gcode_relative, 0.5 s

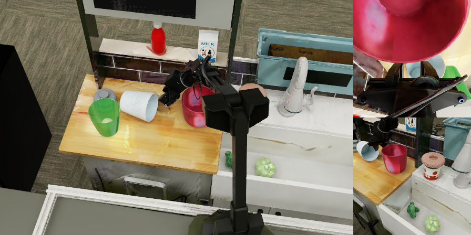R 336 203 214, 7 55 -83, -99 16 2, 25. Camera -338 68 1091, 57 9 -82, 16 -99 0

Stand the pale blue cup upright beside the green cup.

G91 G1 X6.3 Y2.4 Z-6.2 A0.7 B-1.2 C2.3 S24.5
